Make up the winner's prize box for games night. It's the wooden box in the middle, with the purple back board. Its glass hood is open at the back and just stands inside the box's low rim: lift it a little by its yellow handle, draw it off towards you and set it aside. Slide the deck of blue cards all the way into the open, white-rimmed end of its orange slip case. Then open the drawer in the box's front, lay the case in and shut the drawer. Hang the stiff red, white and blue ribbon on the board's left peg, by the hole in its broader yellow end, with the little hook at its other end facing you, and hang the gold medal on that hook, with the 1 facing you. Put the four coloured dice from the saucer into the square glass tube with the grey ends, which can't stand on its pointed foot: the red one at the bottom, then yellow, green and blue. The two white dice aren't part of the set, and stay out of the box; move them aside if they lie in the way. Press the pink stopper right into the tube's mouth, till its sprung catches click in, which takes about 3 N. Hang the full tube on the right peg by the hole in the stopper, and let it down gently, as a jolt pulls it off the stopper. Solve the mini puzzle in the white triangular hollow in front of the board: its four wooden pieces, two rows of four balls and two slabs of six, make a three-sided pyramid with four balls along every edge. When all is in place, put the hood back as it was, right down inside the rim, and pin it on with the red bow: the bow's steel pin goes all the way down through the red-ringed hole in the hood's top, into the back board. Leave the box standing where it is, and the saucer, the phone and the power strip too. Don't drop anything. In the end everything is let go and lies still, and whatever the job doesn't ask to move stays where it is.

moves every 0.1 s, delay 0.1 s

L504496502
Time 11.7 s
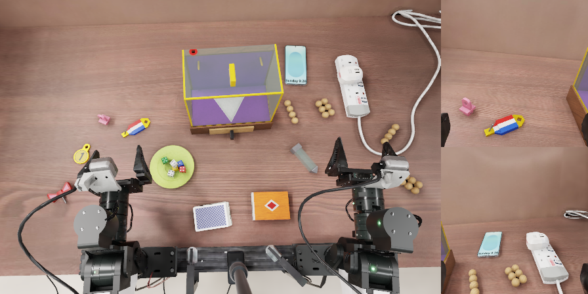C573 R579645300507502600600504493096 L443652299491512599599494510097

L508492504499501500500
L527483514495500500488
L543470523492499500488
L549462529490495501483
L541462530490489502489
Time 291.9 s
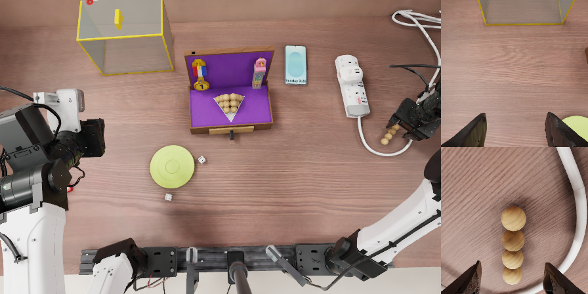C573 R627689321499600500575500434042 L432641311497571570600500504044

R497515494498500500500
R497514494
R497512494498500500500
R498512496499500500500
R499512497
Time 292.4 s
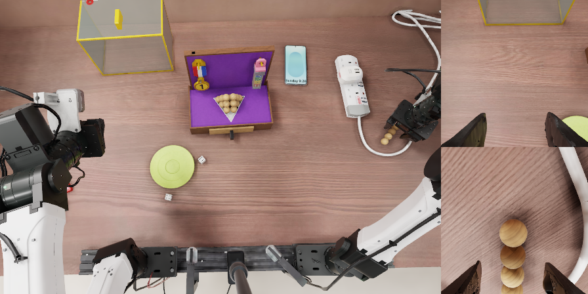C573 R628692322501600502575501434042 L432641311497571570600500504044

R498510495
R497508494
R498504495
R498502496
R498502496
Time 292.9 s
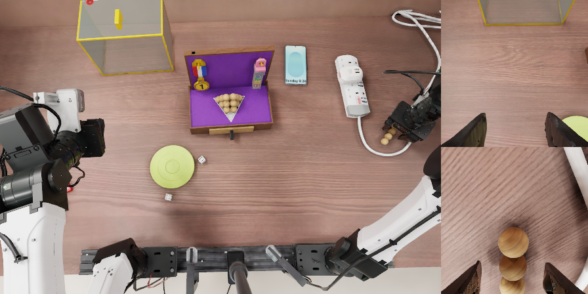C573 R628694322500600501575501434042 L432641311497571570600500504044

R498502496
R498502496
R498502496
R498502496
R498502497
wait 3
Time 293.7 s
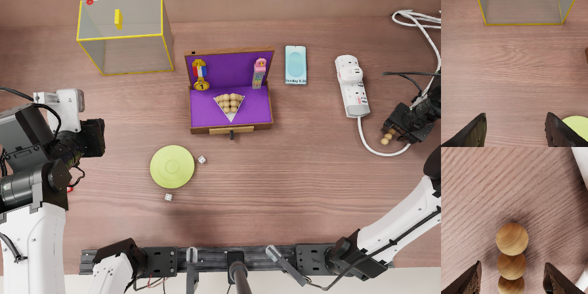C573 R628695321499600500575501434042 L432641311497571570600500504044

hold
R500499501501500499469
R500499501501500499469
R500498501501500499485
R500498501501500499493
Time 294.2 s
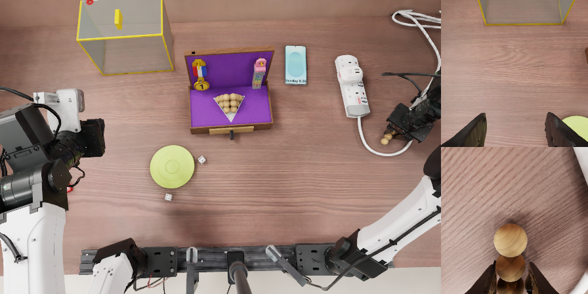C573 R627695321499600500575501434019 L432641311497571570600500504044

R500498501501500499493
R500498501501500500493
R504481506504500498490
R508463512507500496490
R497450515508498496504
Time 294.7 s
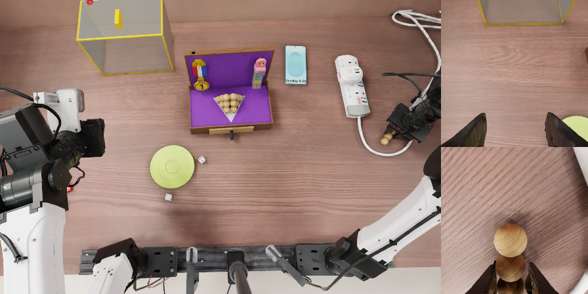C573 R628694321500600501575501434019 L432641311497571570600500504044

R487441518509496496500
R464446513511494496490
R441456509513491497490
R427464501513490497504
R426469501515491496500
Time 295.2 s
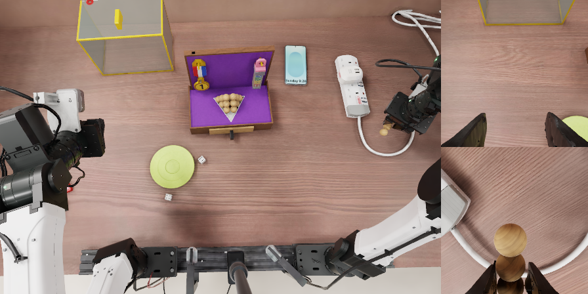C573 R612677323505599513582503443019 L432641311497571570600500504044

R426476502517490496490
R425482502519489496490
R424489501519488496504
R424492499519488495500
R426493498520489494490
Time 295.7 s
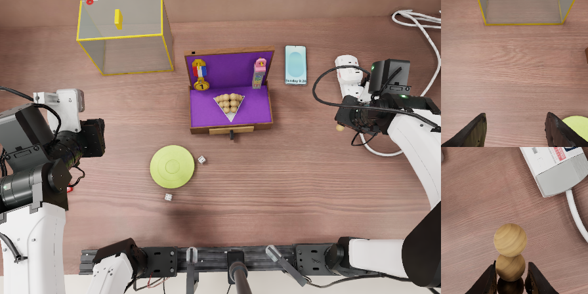C573 R578671325504591542593512466019 L432641311497571570600500504044

R428493498520489494490
R431501497517490492504
R433509497515491491500
R435506498516492490490
R436504499516492490490
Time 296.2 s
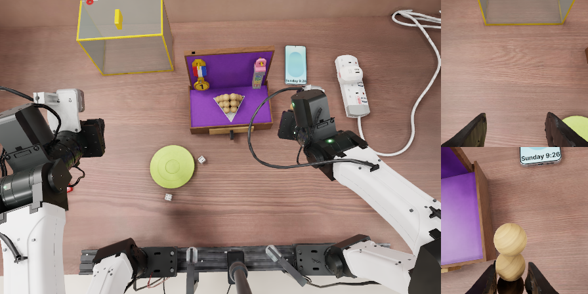C573 R542672325496575566599511494019 L432641311497571570600500504044

R434492504517494492504
R430482509518496494500
R435480514516498496490
R441479518514500497490
R467494521509503497504
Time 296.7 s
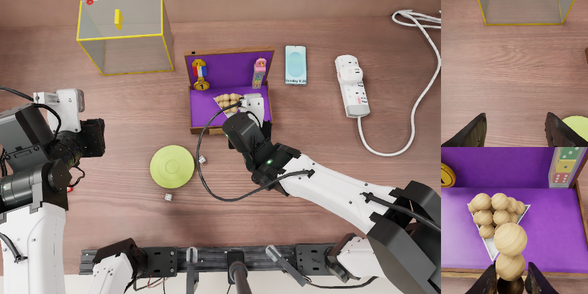C573 R512670326490562578599503510018 L432641311497571570600500504044

R486506524505504498500
R500515524503505497490
R503519523502504497490
R504510519502503497504
R502502514502502498500
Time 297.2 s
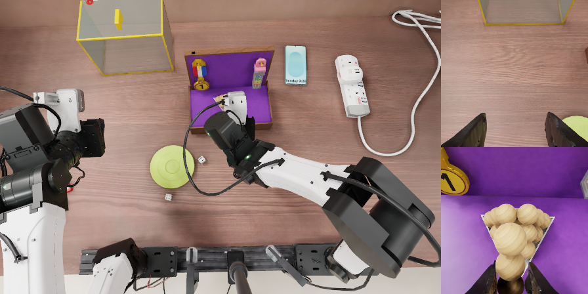C573 R509676331493560580600500508019 L432641311497571570600500504044

R499496510502502499490
R498496509
R498496509502502499504
R499495509
R500496507501501499490
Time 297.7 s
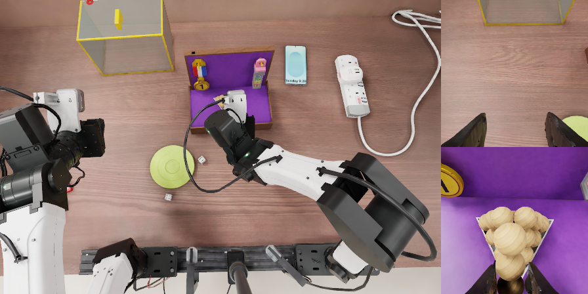C573 R509677333494559580600500508019 L432641311497571570600500504044

R501498505
R501500502500501499504
hold
R500501499500500500490
hold
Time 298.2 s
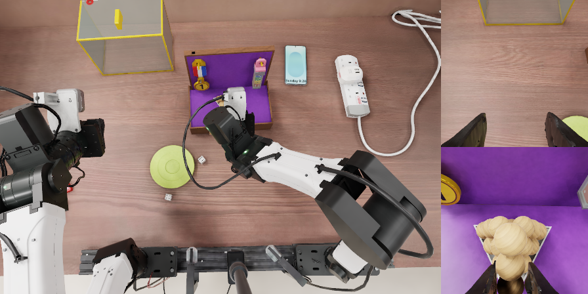C573 R509676335496558581600499506019 L432641311497571570600500504044

R499500500500500500504
R499501503
R499503506500500501490
R500503505
R500503506500500501504
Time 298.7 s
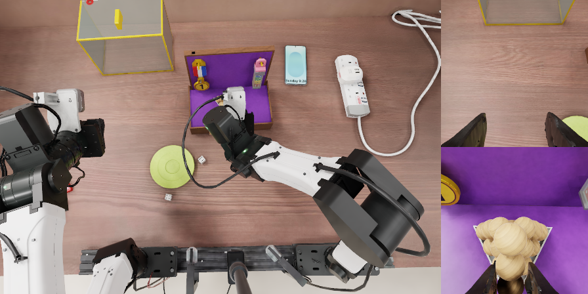C573 R510677335496559581600498506019 L432641311497571570600500504044

R498502508
R498502507500500501490
R498503506
R497504506500499502504
R498504504
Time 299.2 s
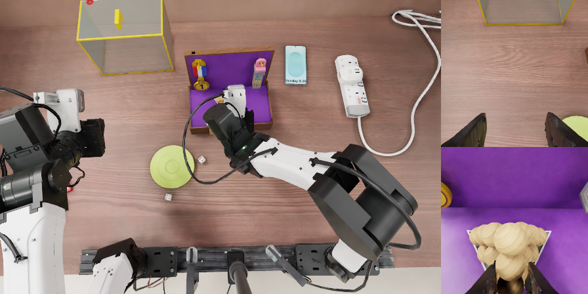C573 R510678338497559581600498505019 L432641311497571570600500504044

R498503502500499501490
R497502501
R497502501499498501504
R498501501
R498501500499498501490
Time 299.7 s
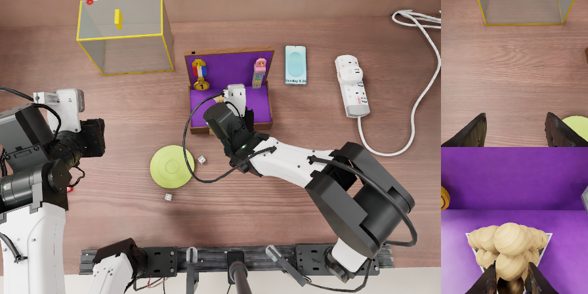C573 R510679338497558581600498505019 L432641311497571570600500504044

R498501500
R498501500500499501504
hold
R499501500499500500490
R500502499
